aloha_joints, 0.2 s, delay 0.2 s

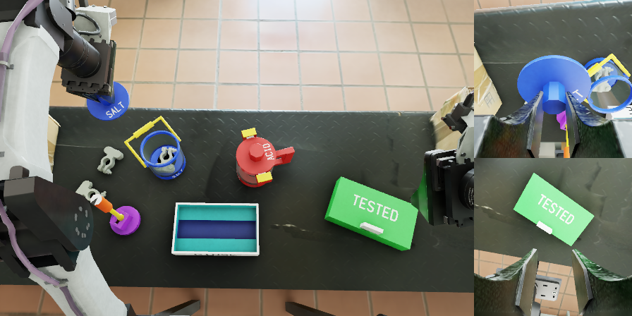R joints -16 66 75 -70 -14 -24, 232 -269 235, 52 10 -85, 20 -98 0, 40. L joints 9 122 126 -75 2 13, 444 297 183, 33 1 -94, -8 -100 -4, 24. Camera 102 30 702, 38 1 -93, 1 -100 0
[0.153, 2.131, 2.197, -1.301, 0.044, 0.234, 0.28, -0.282, 1.156, 1.314, -1.228, -0.247, -0.425, 0.46]

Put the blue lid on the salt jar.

[-0.063, 1.853, 1.697, -1.145, 0.012, 0.020, 0.00, -0.282, 1.156, 1.314, -1.228, -0.247, -0.425, 0.46]
